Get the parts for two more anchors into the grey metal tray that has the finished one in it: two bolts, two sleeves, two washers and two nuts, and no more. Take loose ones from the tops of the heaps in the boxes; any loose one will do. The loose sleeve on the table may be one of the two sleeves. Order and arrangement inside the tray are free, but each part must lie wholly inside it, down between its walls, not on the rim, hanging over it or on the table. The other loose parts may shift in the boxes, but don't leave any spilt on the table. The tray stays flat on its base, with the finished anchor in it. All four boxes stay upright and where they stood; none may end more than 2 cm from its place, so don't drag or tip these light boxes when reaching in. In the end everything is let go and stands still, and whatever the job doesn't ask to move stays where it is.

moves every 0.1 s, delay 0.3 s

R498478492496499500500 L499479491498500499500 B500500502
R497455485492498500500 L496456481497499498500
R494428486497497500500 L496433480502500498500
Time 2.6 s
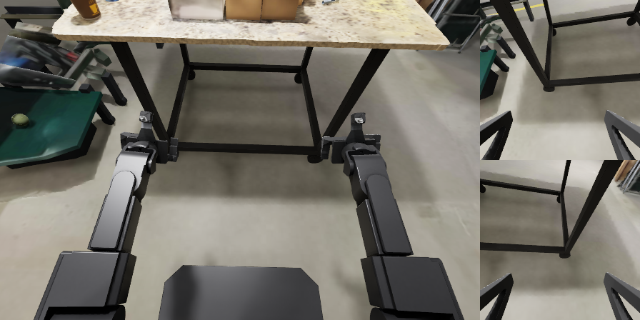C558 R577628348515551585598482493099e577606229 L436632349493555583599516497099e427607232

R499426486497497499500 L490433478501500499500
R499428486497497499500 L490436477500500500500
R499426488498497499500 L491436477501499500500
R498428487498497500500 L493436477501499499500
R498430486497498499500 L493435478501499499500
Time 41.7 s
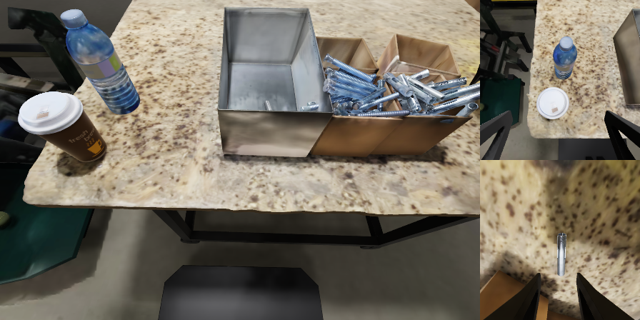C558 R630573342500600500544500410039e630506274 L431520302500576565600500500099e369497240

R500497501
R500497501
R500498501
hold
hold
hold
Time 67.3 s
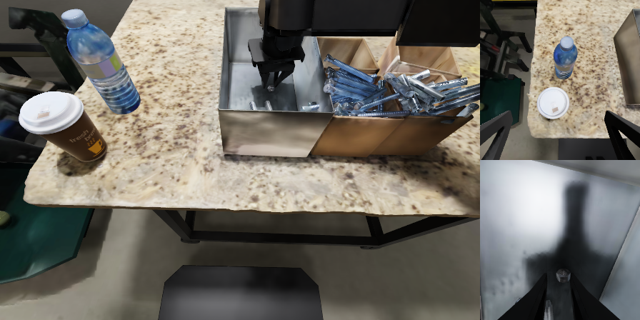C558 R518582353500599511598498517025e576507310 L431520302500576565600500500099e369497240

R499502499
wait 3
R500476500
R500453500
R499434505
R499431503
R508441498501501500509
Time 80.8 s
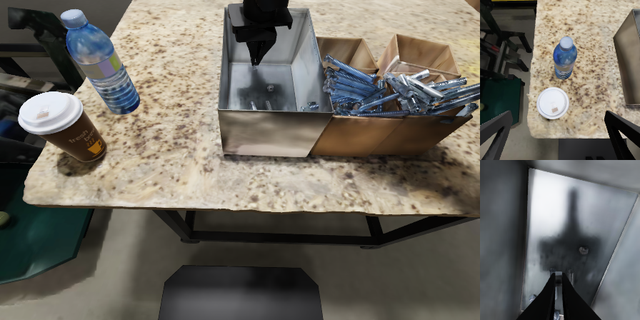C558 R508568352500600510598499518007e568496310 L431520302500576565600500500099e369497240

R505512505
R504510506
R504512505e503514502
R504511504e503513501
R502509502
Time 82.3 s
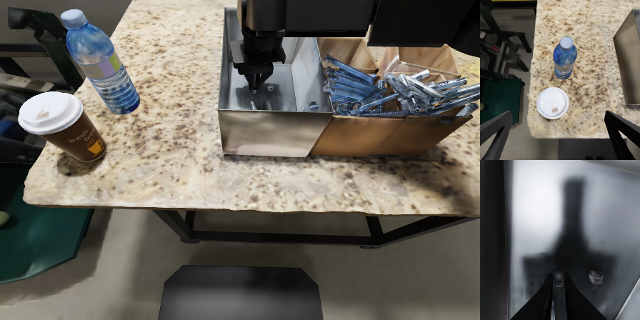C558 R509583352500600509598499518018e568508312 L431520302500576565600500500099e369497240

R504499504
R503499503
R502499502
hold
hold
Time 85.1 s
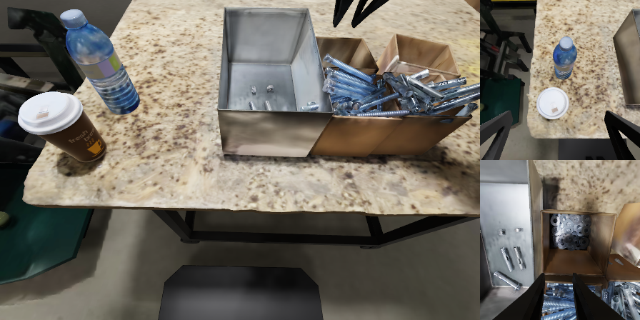C558 R545546348499599514600501502030e601482294 L431520302500576565600500500099e369497240

R503512494
R500513495
R500515494
R500513494
R501510495
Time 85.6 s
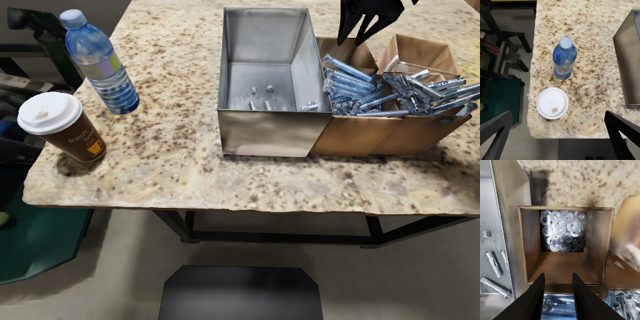C558 R550554347499599513600501499030e604487294 L431520302500576565600500500099e369497240

R501510495
R501511495
R501510495
R501507495
R501504496
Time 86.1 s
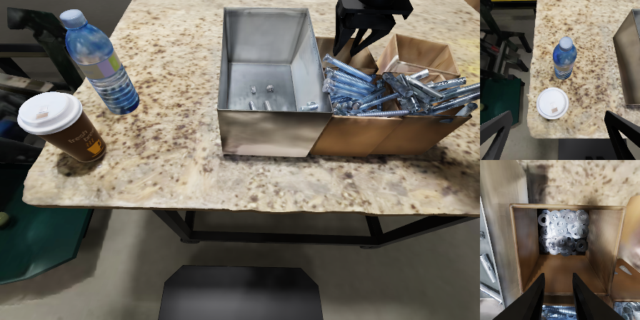C558 R550558347499599513600501500030e604490295 L431520302500576565600500500099e369497240

R501502496
R501502496
R501502496
R501502496
R501502496
R500502498
R500501498
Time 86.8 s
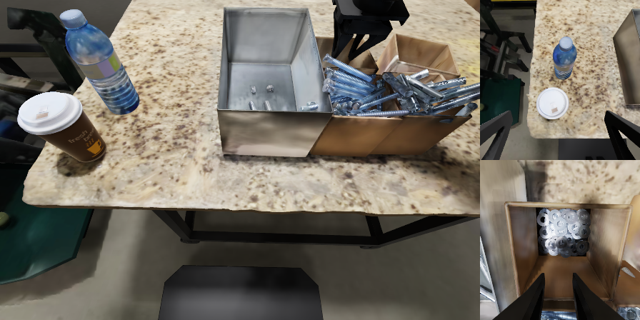C558 R550559346499599513600501500030e604491295 L431520302500576565600500500099e369497240

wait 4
R498510512503499504500
R496520524507499507500
R499527529507501509500
R502515521504502506500
R504512518503502505500
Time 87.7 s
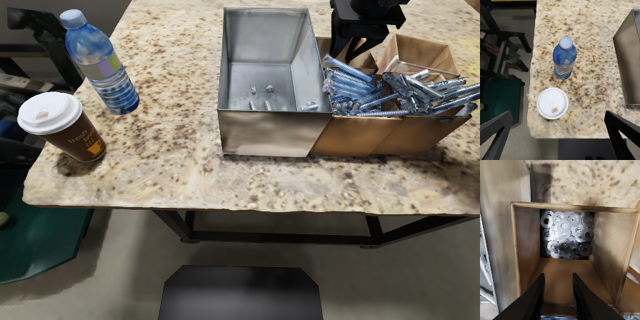C558 R548563349495598518600505504030e606494295 L431520302500576565600500500099e369497240

R500513519505500505500
R502519517504502504500
R503515511502502502500
R503509508
R502507507e501512501
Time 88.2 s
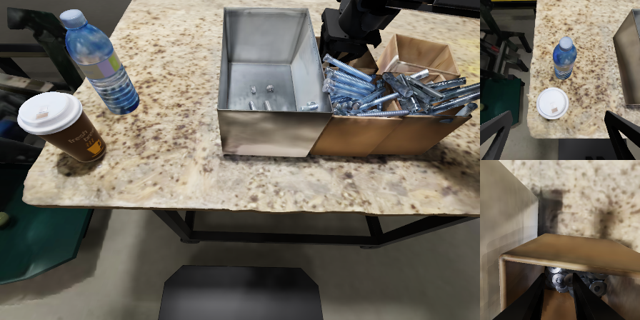C558 R547572356485596524599514506030e607504296 L431520302500576565600500500099e369497240

R502508504e501512501
R501509501
R503505504
R503502505
R505503504500502498500
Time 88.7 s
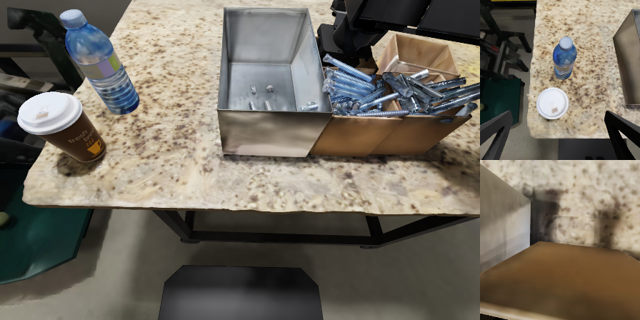C558 R547578358484595525599515506030e607510297 L431520302500576565600500500099e369497240

R506503505500503496500
R506503504500503496500
R505504504500502496500
R503503504
R501501504
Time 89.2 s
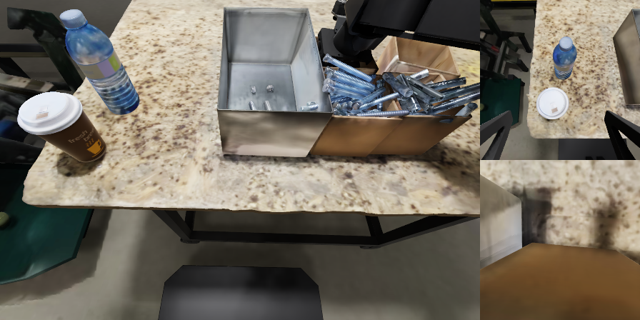C558 R550580358488596526599512503030e607511297 L431520302500576565600500500099e369497240

R500499504
R500500504
R500500504
R500499504
R500500503
R500500503
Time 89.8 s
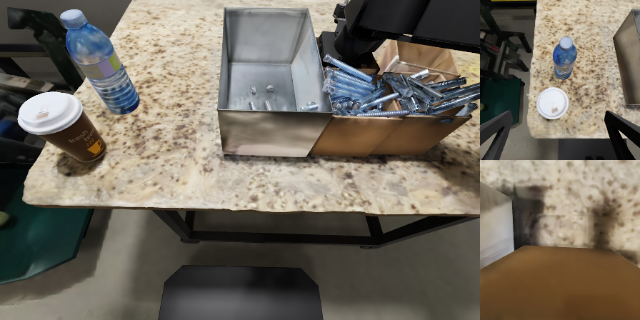C558 R550581358490596525599510502030e607511297 L431520302500576565600500500099e369497240

hold
hold
R500501500
hold
hold
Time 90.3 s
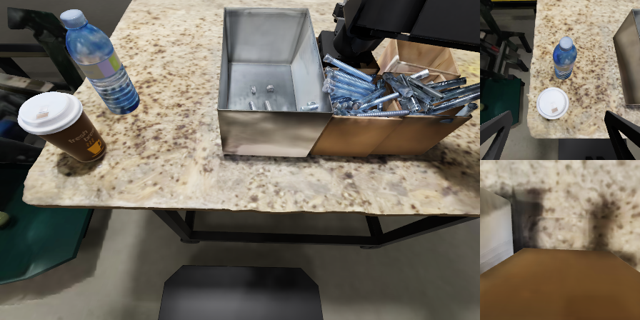C558 R551581359491596525600509502030e606510298 L431520302500576565600500500099e369497240

hold
hold
R500501500
hold
R500501501
hold
R500501501
hold
R500501500
hold
hold
hold
hold
R500500500
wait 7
R500500500500500500495
R500500500500500500495
R500500500500500500494
R500500499500500500494
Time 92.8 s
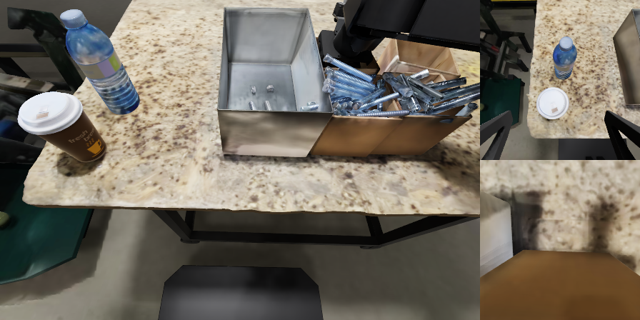C558 R551581359491596526600509501029e606510298 L431520302500576565600500500099e369497240

R500500499500500500494
R499500499500500500494
R499500499500500500495
R499500500500499500495
R499500500500499500507
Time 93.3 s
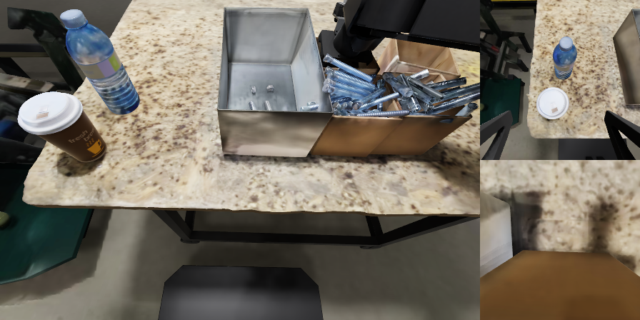C558 R551581359491596526600509501022e606510298 L431520302500576565600500500099e369497240

hold
hold
hold
R500496499
R500491500
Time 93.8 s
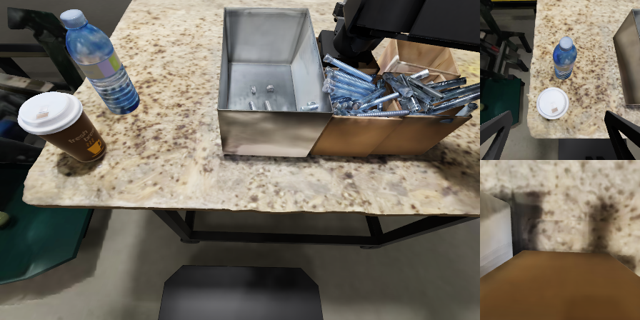C558 R551581359491596526600509502022e606510298 L431520302500576565600500500099e369497240

R500488499
R499485501
R499488501
R498494499
R498497498
R498497498
R498497498
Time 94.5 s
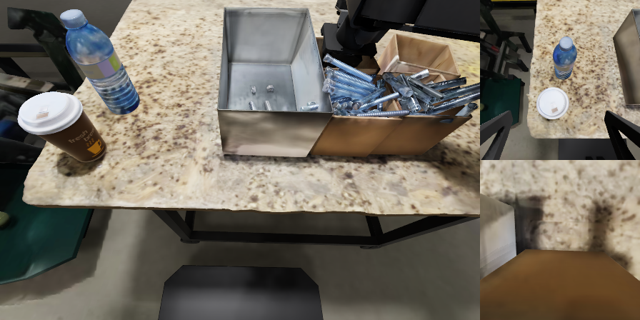C558 R551577360492596526600508501022e606508298 L431520302500576565600500500099e369497240

R498497498
R499497499
R499497500
R500498500
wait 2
R500477500
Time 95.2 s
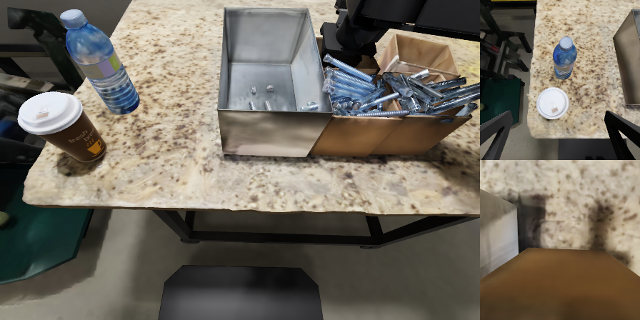C558 R551577359491596526600509502022e606506297 L431520302500576565600500500099e369497240

R500455500
R498439504
R499442502
R488451497499500500500e494477498
R477455494498500499500e484477503
R465474494498498499500
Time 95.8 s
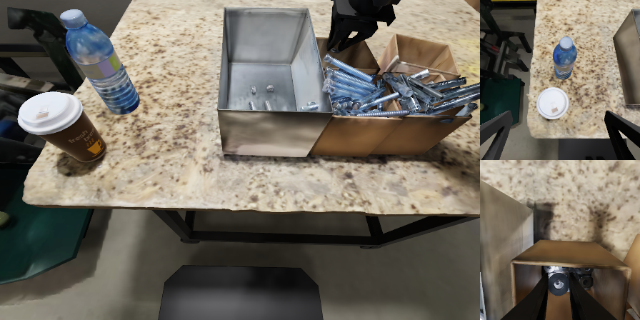C558 R550557359492596525600508503022e605497296 L431520302500576565600500500099e369497240

R458488493497497498500
R461499491495498498500
R464501492495499498500
R466500494495500498500
R465499494495500497500e462487509
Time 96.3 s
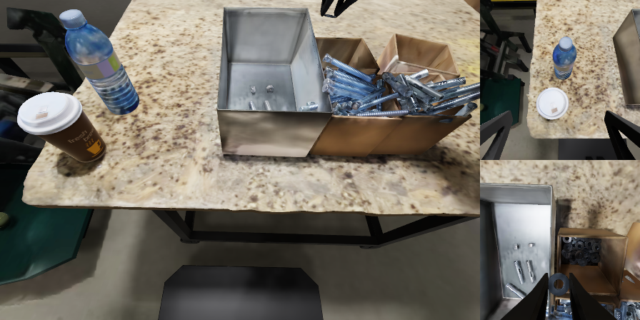C558 R538544355494598520600506503022e597488298 L431520302500576565600500500099e369497240

R465504494495500497500e461489509
R467507496496500496500
R469511495495501497500
R479523497496501498500
R489534500
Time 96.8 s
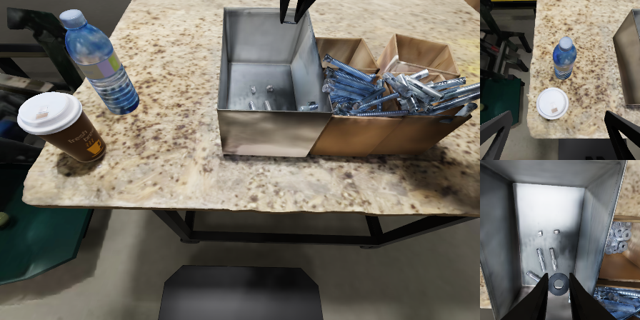C558 R518545349498599510600501505022e580485304 L431520302500576565600500500099e369497240

R496544499
R498544499
R499540501
R500539501
R499537501
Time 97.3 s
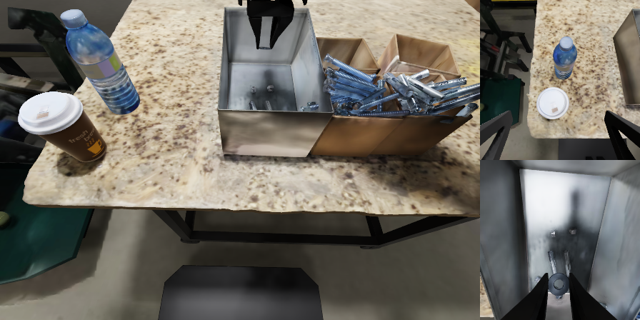C558 R512559348500600507600499505022e572492308 L431520302500576565600500500099e369497240

R499533501
R499527502
R499519502
R499516502
R499515503
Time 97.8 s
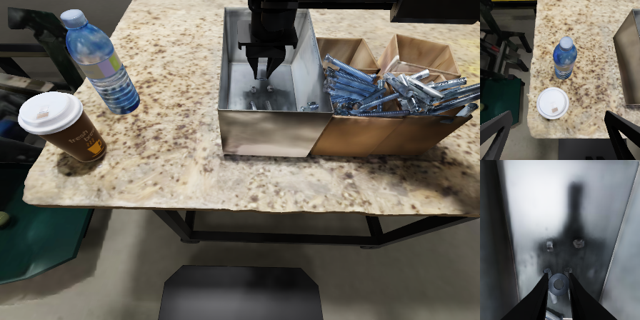C558 R512574348501600506600499504022e572503311 L431520302500576565600500500099e369497240

R499516501
R499515502e500516501
R499513502e500515501
R498511499
R499509501
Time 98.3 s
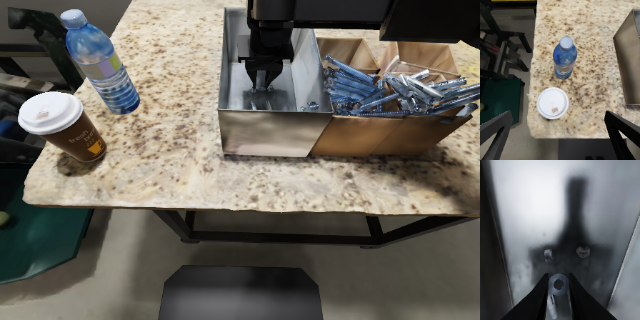C558 R512579348501600508600498505022e571507311 L431520302500576565600500500099e369497240

R499509502
R499511502
R499509502500501501514
R499505502500501501508
R499504502
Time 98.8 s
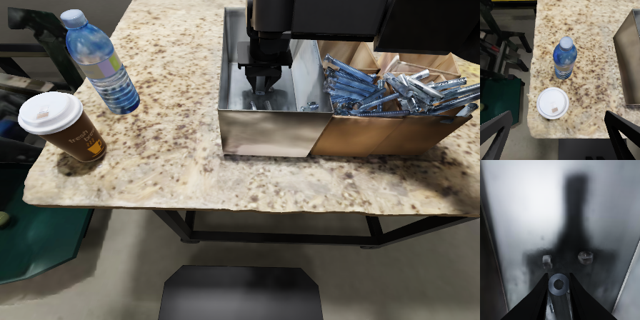C558 R512582348501600506600499504022e572510312 L431520302500576565600500500099e369497240

R500504502
R500504502
R500503501
hold
hold
